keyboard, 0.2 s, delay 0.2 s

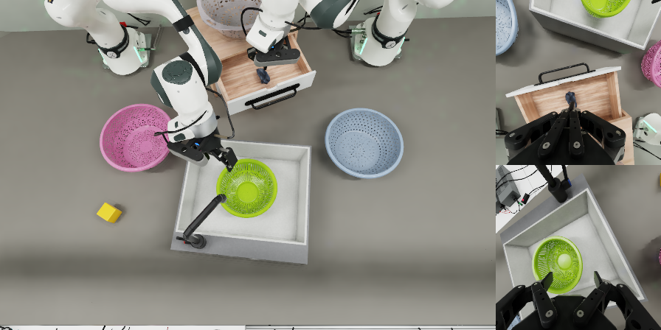R -120 859 310, 15 95 -28, -84 27 46, 89. L 28 781 622, -11 99 9, -98 -9 -17, 0. Camera 1026, -3 94 34, 100 4 0

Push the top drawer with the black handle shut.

R> a12 r14 x1 L> d2 f1 s5 e3 j1
